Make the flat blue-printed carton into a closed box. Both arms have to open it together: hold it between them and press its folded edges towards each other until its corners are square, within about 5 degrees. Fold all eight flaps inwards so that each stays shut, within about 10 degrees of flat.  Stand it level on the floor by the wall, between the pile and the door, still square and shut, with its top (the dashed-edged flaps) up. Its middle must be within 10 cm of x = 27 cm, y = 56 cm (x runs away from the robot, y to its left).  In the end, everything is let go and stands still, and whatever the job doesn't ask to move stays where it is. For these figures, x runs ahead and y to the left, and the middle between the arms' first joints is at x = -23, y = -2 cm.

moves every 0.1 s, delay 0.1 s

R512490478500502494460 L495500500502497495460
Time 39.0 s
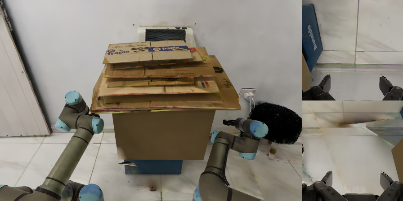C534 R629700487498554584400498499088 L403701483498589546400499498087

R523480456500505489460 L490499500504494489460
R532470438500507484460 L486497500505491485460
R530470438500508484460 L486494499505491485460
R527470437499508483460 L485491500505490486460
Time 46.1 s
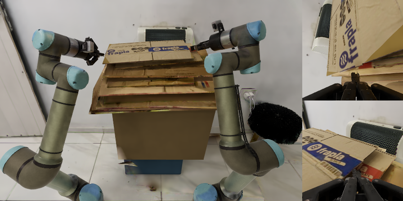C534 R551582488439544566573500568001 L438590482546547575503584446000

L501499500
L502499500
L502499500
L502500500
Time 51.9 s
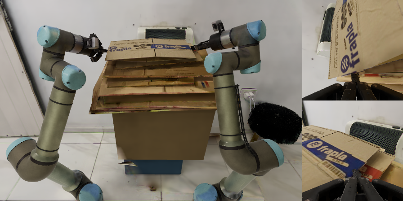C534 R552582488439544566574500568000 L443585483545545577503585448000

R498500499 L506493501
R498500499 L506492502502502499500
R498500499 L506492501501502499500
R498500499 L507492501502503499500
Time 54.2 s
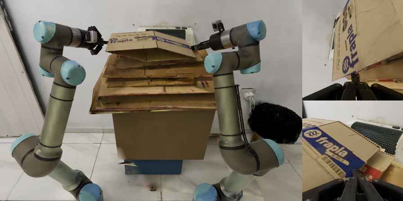C534 R552582488439544566574500568000 L445574483549537579504589455000

R498500499 L508493503500505500500
R498500499 L507493503501503500500
R498500499 L507494503502502500500
R498500499 L507494502502502500500
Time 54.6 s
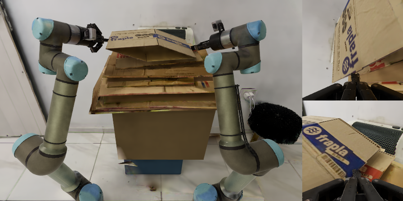C534 R552582488439544566574500568000 L446571483553536577502590456000

R498500499 L507493502
R498500500 L508492502502502500500
L508493502
L507493502502502500500
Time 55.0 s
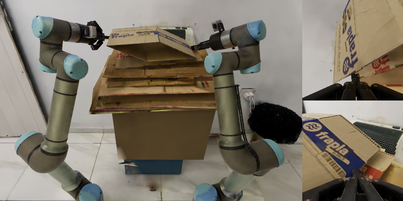C534 R552582488439544566574500568000 L447568483554533577502591459000

L507493502501502500500
L508493502502503500500
L508493502502502500500
L508493502502502500500
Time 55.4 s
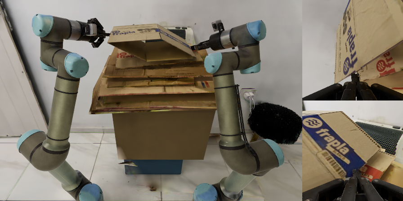C534 R551582488439544566573500568000 L449565483555531577502592462000

L508493502502502500500
L508493502
L509493502502502500500
L509494502502502500500
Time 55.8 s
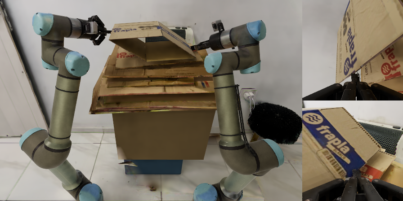C534 R551582488439544566573500568000 L451561484557529577501593464000

L509494502503502500500
L510494502
L510494502502502500500
L509494502502502500500
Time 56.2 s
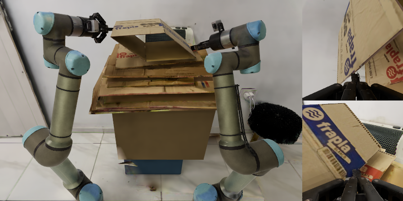C534 R551582488439544566573500568000 L453558484558526577501595468000

L509495502
L510494502502501500500
L510495502502501500500
L510494502503502500500
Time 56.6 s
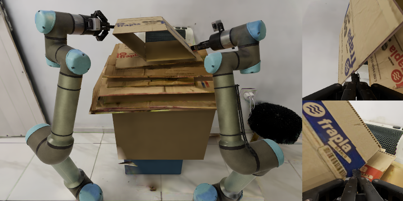C534 R551582488439544566573500568000 L456556484559523577501596471000

L507497502
L505499501
L502501501
hold
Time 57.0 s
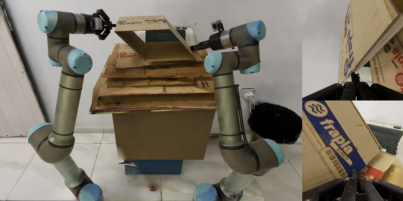C534 R551582488439544566573500568001 L458555485561522576500596472000

hold
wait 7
L506493500502500500500
L513487499504500499500
L519482500506501499500
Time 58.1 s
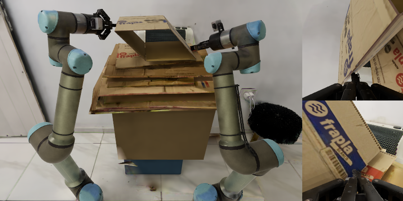C534 R551582488439544566573500568001 L459553484561521577501596474000

L520484501507502499500
L519484502507503500500
L520486502507503500500
L520486502506503500500
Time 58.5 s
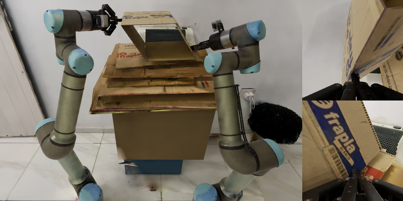C534 R551582488439544566573500568001 L466548485563514577501598482000

L520487501506502500500
R501500499 L521490502506502500500
L521491502506502500500
R501500500 L520493502506502500500
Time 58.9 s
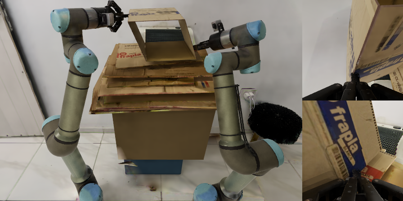C534 R551582488439544566573500568001 L473543485565508576501599489000

L520493502506502501500
R501500500 L519495502506502501500
L519495502505502501500
R501500500 L518496501504501500500
